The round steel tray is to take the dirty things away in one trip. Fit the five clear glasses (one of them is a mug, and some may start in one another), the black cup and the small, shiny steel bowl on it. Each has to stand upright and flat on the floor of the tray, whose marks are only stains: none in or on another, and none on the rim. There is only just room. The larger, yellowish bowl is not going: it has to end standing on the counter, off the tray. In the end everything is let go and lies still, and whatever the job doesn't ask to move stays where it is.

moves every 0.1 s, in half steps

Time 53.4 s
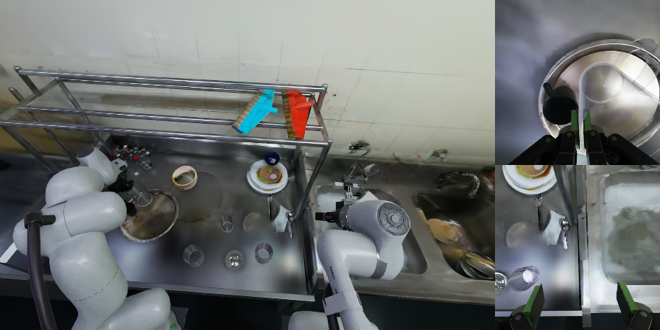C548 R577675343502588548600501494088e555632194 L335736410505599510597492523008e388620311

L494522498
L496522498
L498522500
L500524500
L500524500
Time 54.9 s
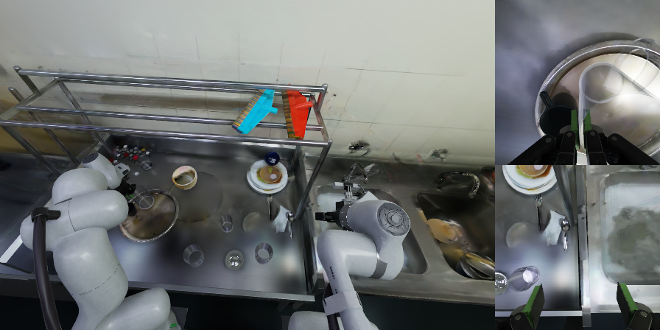C548 R577675343502588548600501494088e555632194 L335745411505599511597492523008e386623315

L500508498
L500506498
L500504498
L502504498
L502504496
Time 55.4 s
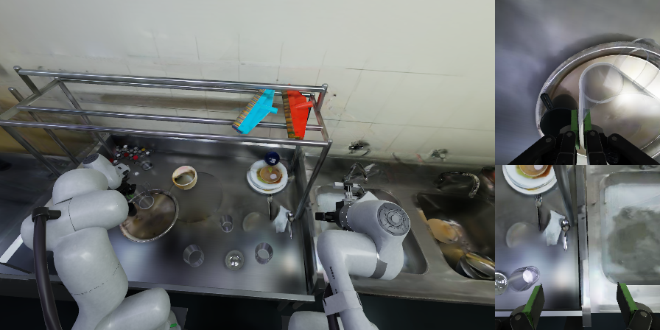C548 R577675343502588548600501494088e555632194 L335745411505599511597493522008e386624315

L502504496
L504504494
L504504494
L504504494
L504504496
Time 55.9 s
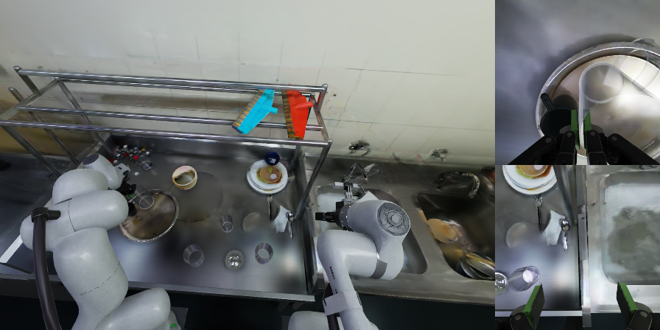C548 R577675343502588548600501494088e555632194 L335745411504599512597493522008e386623315

L502504496
L502504496
L502504496
L502504496
L502504496
L502504496
L502504496
L502504496
L502504496
L502504496
L502504496
L502504496
L502504496498500500514
L502504496498500500512
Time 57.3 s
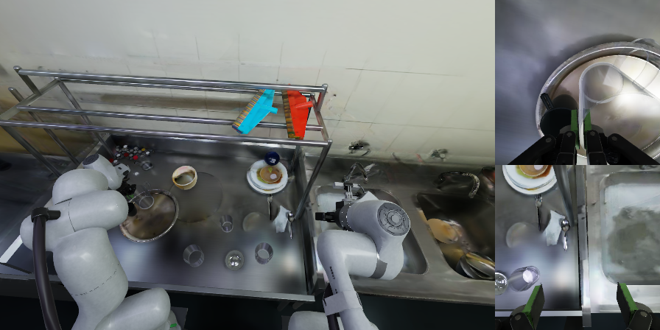C548 R577675343502588548600501494088e555632194 L335745411504599512597493522008e386623315

L502504496498500500512
hold
L495490508
L495488510
L495488510
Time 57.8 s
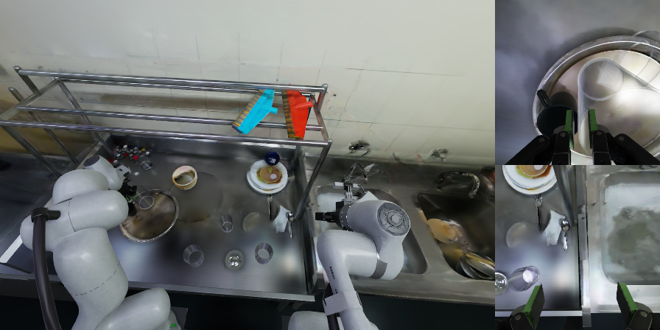C548 R577675343502588548600501494088e555632194 L336747409505599511597493522020e386623315

L495488510
L497492508
L498496504
hold
L497452492
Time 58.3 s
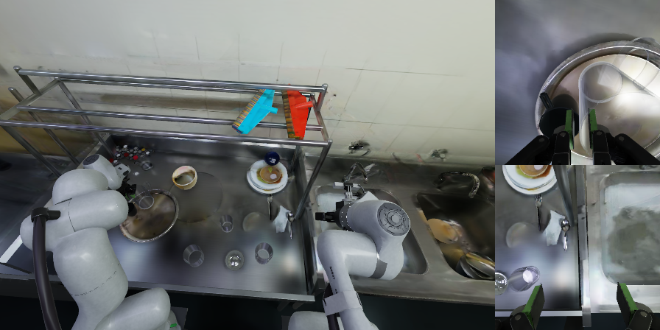C548 R577675343502588548600501494088e555632194 L335745411504599512597493522020e387623314

L495404486
L520402469496500500510
L543418449494500502510
L565450431492500505510
L562482436492500505500
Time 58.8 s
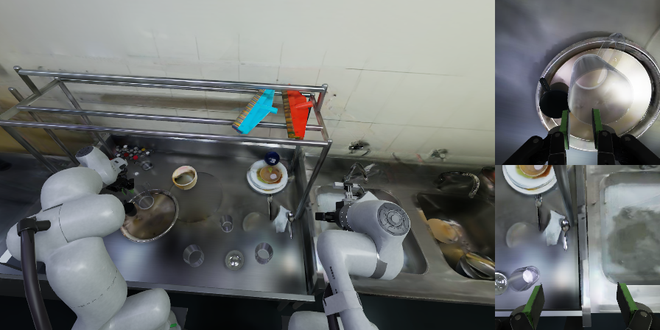C548 R577675343502588548600501494088e555632194 L340731408505599512597492521030e390616306

L567498431492498505500
L567504429494498504500
L571506427494498506500
L558504440496498506500
L560504440497498508500
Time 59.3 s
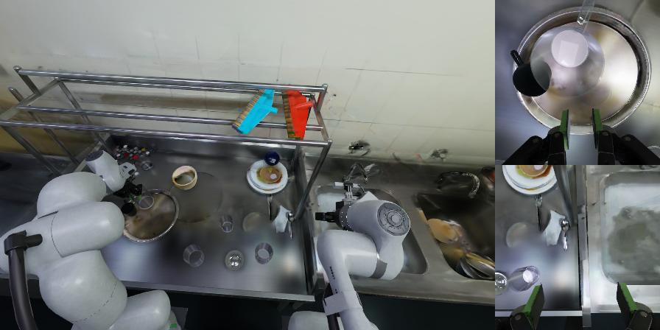C548 R577675343502588548600501494088e555632194 L352731399506599508597492521030e395612298

L564506439499498508500
L572510435499498508500
L560508446498498506500
L564508443498498506500
L566508443498498506500
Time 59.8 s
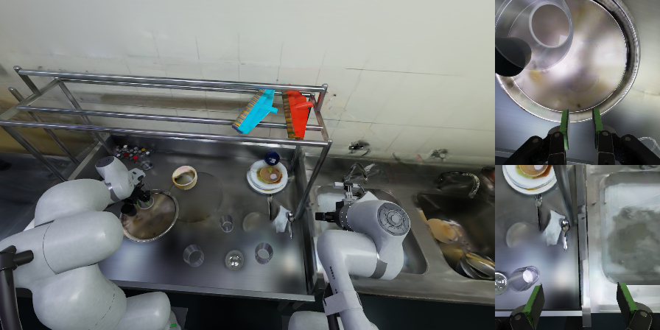C548 R577675343502588548600501494088e555632194 L365733389505600506597494522030e399608290

L572512439499498508500
L559510450501500508500
L563510448501500508500
L564508445500500506500
L572510441500498506500
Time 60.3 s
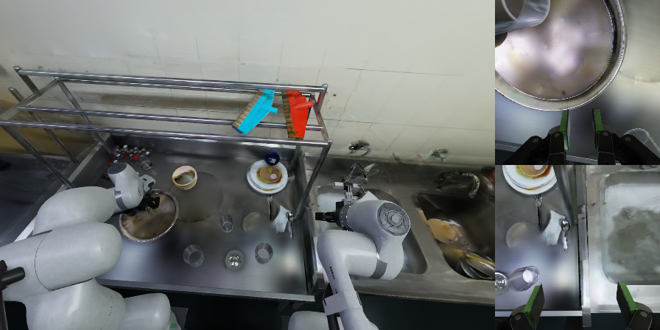C548 R577675343502588548600501494088e555632194 L378736381504600504597495522030e402606283

L559506450500498506500
L561506448501498508500
L562506446501500508500
L570510443501500508500
L557506452502500506500
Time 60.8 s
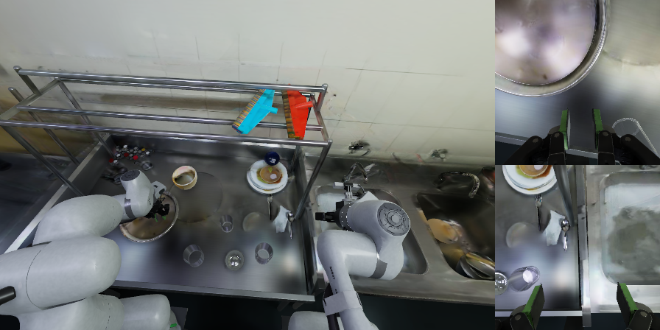C548 R577675343502588548600501494088e555632194 L391738373503600501597497522030e405605277

L559506450502500506500
L561506448502498506500
L570508443500498506500
L559506454502498506500
L561506454502500506500
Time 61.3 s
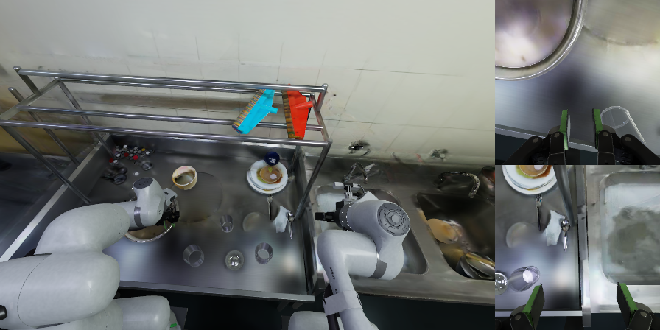C548 R577675343502588548600501494088e555632194 L403740364502600499597499522030e408604271

L563506452502500506500
L570508445
L559506456
L561506454504498504500
L565508451
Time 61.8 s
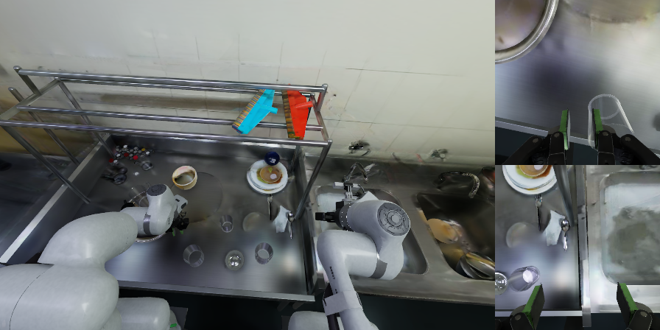C548 R577675343502588548600501494088e555632194 L415743356499600498598502521030e410604266

L574510447502496502500
L565506455
L567508453
L569512453502496500500
L573514449
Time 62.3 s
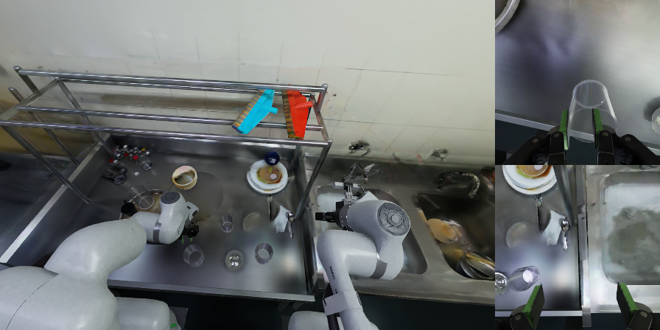C548 R577675343502588548600501494088e555632194 L427745348497600496598503521030e411604262

L563512456
L555512460
L546512467504496500500
L540510469
L536510473
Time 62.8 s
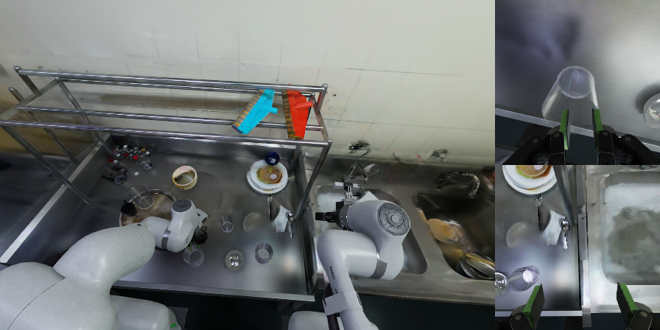C548 R577675343502588548600501494088e555632194 L436748341496600495598504521030e413604261

L533508478
L527508482
L525508484502496498500
L523508484
L523508484
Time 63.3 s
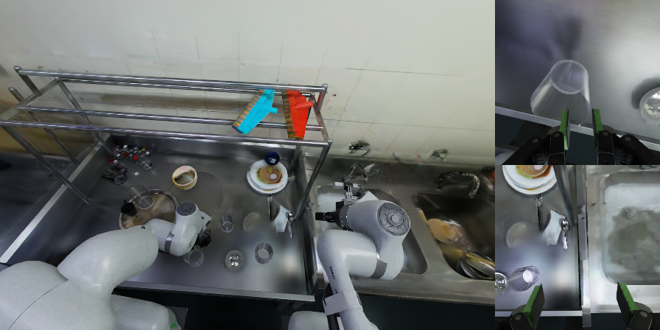C548 R577675343502588548600501494088e555632194 L440749339496600495598505521030e413604261

L523510484
L521510487
L515508491
L512508493
L510506495
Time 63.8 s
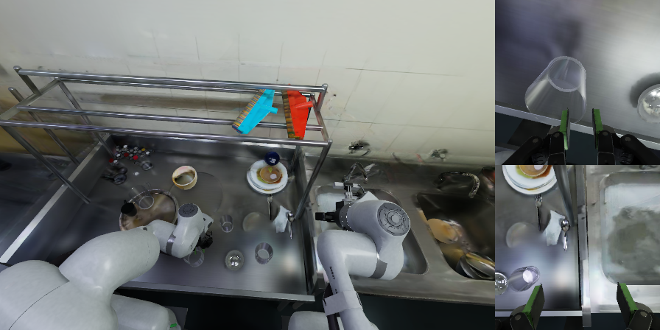C548 R577675343502588548600501494088e555632194 L442750338496600495598505521030e413604261

L510506495
L510506495
L508506495
L506504496
L504502498
